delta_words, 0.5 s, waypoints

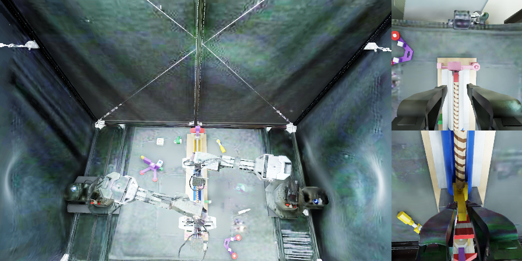R 33 1101 351, 1 99 14, -100 1 1, 9. L 29 1059 46, 0 97 -25, -100 0 0, 28. Camera 1216, 2 89 45, 100 -2 0

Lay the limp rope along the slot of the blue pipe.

R down 6 near 1 tipaway 0 close 9 L right 0 tipaway 0 open 1
